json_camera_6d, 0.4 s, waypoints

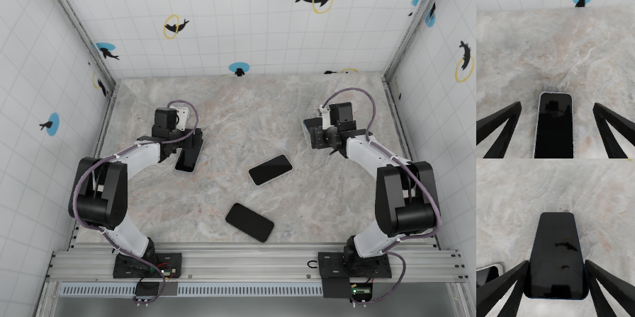R 283 -81 1013, -4 -15 99, 99 -17 2, 71. L -175 -88 1052, 23 -23 94, 97 12 -21, 92. Camera 951, -5 -49 -87
{"right": {"position": [0.283, -0.081, 1.013], "rotation": [-0.166, -0.975, -0.151, 0.985, -0.170, 0.016], "gripper": 0.071}, "left": {"position": [-0.175, -0.088, 1.052], "rotation": [0.069, -0.965, -0.255, 0.970, 0.124, -0.209], "gripper": 0.092}}

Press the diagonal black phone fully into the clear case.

{"right": {"position": [0.280, -0.113, 1.029], "rotation": [-0.148, -0.961, -0.232, 0.987, -0.157, 0.021], "gripper": 0.030}, "left": {"position": [-0.175, -0.088, 1.052], "rotation": [0.069, -0.965, -0.254, 0.970, 0.124, -0.209], "gripper": 0.093}}
